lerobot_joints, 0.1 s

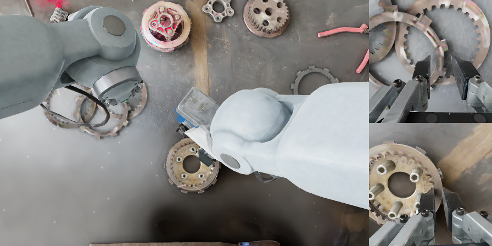R joints 10 83 -112 76 101 -31 12, 348 -49 30, 0 0 -100, 91 -41 0, 10. L joints 22 -61 52 -69 -141 2 -59, 402 149 17, 0 0 -100, 65 -76 0, 25. Camera 280 52 699, 15 -6 -99, 23 -97 10
{"right_j1.pos": 9.9, "right_j2.pos": 83.3, "right_j3.pos": -112.4, "right_j4.pos": 76.2, "right_j5.pos": 100.5, "right_j6.pos": -31.3, "right_j7.pos": 11.7, "right_grip.pos": 10, "left_j1.pos": 22.2, "left_j2.pos": -60.7, "left_j3.pos": 52.2, "left_j4.pos": -69.1, "left_j5.pos": -141.4, "left_j6.pos": 1.7, "left_j7.pos": -59.3, "left_grip.pos": 24}

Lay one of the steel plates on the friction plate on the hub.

{"right_j1.pos": 9.5, "right_j2.pos": 83.4, "right_j3.pos": -112.6, "right_j4.pos": 75.7, "right_j5.pos": 100.3, "right_j6.pos": -31.1, "right_j7.pos": 11.4, "right_grip.pos": 0, "left_j1.pos": 22.3, "left_j2.pos": -61.1, "left_j3.pos": 52.4, "left_j4.pos": -68.3, "left_j5.pos": -141.2, "left_j6.pos": 2.1, "left_j7.pos": -59.0, "left_grip.pos": 25}
